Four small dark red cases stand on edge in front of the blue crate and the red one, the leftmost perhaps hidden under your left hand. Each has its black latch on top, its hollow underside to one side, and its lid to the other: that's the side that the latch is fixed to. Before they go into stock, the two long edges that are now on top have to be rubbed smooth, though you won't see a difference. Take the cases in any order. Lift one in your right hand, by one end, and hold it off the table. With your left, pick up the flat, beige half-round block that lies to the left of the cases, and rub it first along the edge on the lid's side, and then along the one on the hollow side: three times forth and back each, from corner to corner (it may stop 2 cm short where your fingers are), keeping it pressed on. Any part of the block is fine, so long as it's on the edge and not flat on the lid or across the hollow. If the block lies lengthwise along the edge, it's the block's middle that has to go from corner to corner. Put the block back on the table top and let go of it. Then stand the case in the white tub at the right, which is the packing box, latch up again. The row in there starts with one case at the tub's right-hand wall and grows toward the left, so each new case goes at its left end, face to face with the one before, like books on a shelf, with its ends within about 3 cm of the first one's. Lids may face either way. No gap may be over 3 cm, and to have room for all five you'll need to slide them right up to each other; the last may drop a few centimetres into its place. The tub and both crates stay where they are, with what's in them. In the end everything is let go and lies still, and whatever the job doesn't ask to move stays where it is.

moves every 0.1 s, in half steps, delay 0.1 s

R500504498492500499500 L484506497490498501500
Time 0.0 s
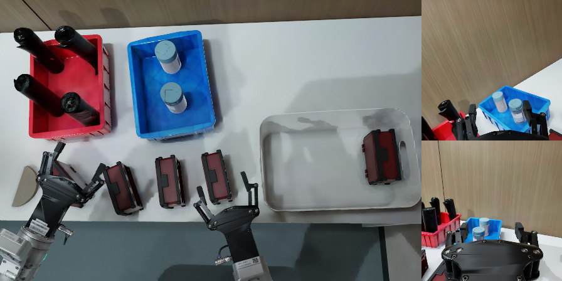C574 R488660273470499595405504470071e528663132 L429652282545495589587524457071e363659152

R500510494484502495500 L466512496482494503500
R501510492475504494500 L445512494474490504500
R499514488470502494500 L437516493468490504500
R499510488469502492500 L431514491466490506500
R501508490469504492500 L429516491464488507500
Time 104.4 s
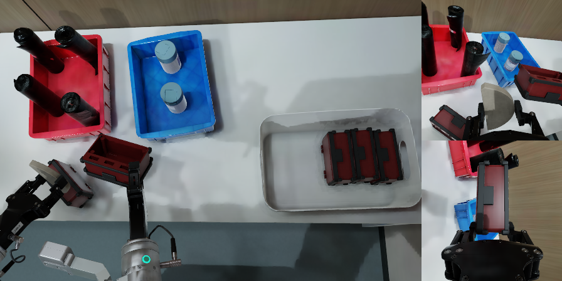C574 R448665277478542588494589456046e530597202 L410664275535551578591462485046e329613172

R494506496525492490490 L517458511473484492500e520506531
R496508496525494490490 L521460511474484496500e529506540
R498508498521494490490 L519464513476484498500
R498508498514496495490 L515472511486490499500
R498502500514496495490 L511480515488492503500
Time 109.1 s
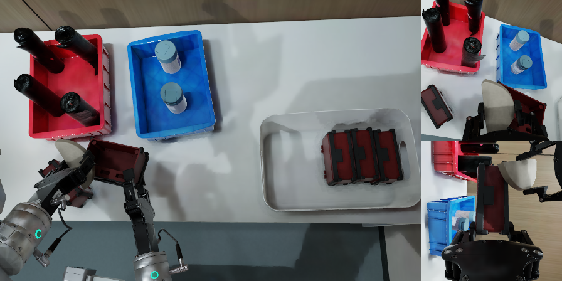C574 R447667276473513595508599489046e525607203 L428655280506572570592469524046e353613197

L557494488
L543498491504500504500
L506502500
L482504503504500502500e486474501
L449508512504498504500e463470491
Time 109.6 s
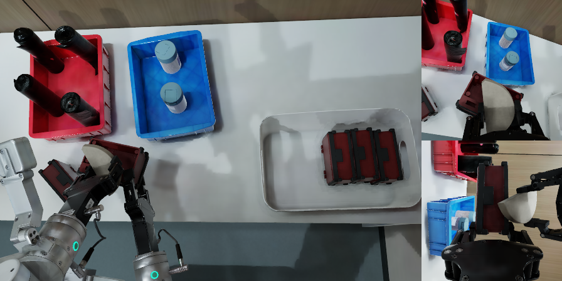C574 R447667276473513595508599489046e525607203 L438654278505569572592469523046e360611201

L425508517504496506500
L421510518504496504500
L423510518506496504500
L439510512504496504500
L454510507502496504500e477484488
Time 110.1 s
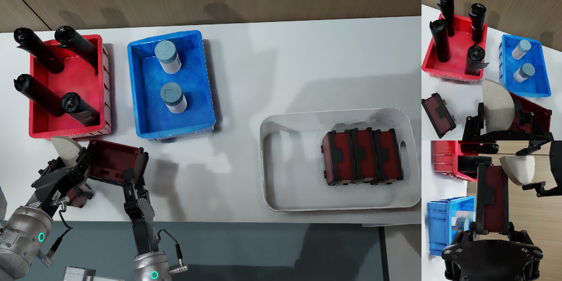C574 R447667276473513595508599489046e525607203 L422655282501565576593471524046e351607197

L490506499504498504500e498484502
L516500495504498504500
L549498486502500504500
L567496483502500504500
L575496481504500502500
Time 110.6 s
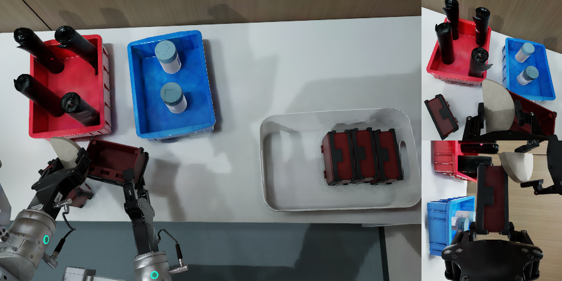C574 R447667276473513595508599489046e525607203 L424656281498563577593473525046e353605199

L575496481
L559498486502500502500e550480526
L543498491504500504500e542472523
L506498500506500506500
L478504506504498504500
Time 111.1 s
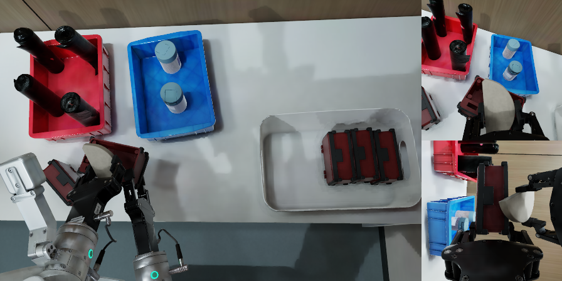C574 R447667276473513595508599489046e525607203 L438654278497560580593473524046e364603204

L447508512504498504500
L431510517504498504500e457478483
L449510510e471474490
L455504509504496502500
L457504509
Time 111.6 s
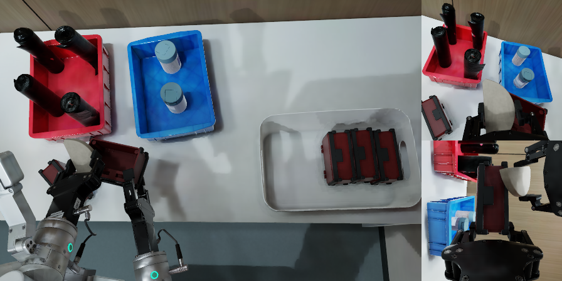C574 R447667276473513595508599489046e525607203 L428656281494557582593474525046e358600202

L451508510502498504500
L468506506e485484493
L476506504e490482497
L472504506502498502500
L472504506504498502500
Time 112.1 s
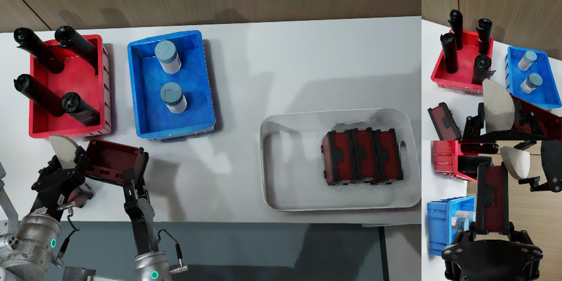C574 R447667276473513595508599489046e525607203 L420656283493556583594475525046e354597200

L486504501
L485494493
L483482487e485474493
L483484491e490476495
L494490498
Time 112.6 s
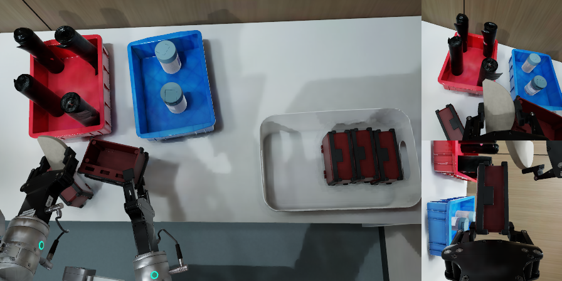C574 R447667276473513595508599489046e525607203 L416655282493555583594475525046e351595198

hold
L498504498
L498504498
L498502498
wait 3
L474500502494504502500
L450498502490508505500
R510498499496504504490 L428502503488512507500
R520496501493508509490 L428512499484516507500
